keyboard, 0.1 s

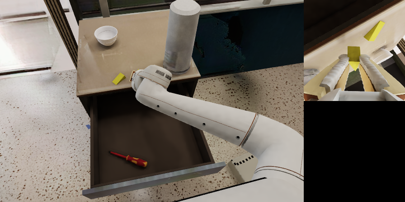R -65 602 535, -30 66 69, -90 -44 3, 16. Camera 669, 0 82 57, 100 0 0

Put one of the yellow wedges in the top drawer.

> a4 f7 s12 q1 j1 x16
